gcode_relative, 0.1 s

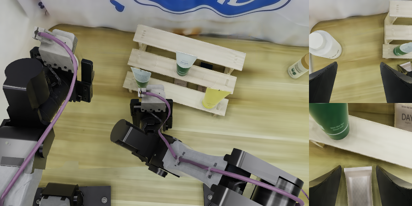R 255 7 21, 86 -4 -51, -4 -100 2, 56. L 301 175 223, 80 -25 -54, -29 -96 1, 70. Camera 80 6 905, 20 -1 -98, -3 -100 0

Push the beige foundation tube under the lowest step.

T1 G91 G1 X0.0 Y0.0 Z0.0 A0.0 B0.0 C0.0 S66.2
T2 G91 G1 X0.0 Y0.0 Z0.0 A0.0 B0.0 C0.0 S70.2
